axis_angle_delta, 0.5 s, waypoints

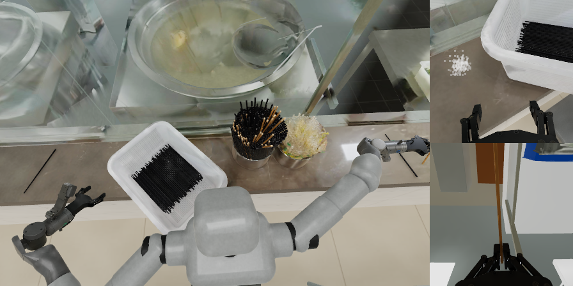R 311 -943 241, -3 -100 3, 100 -3 -6, 4. L 260 545 174, 71 -38 -59, -47 -88 -1, 72. Camera -27 30 1112, 45 -2 -89, -9 -100 -2

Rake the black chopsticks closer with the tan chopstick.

right position: -0.5 -0.2 -1.5; rotation: 0.95 -0.20 0.25 1.4; gripper: 0.0
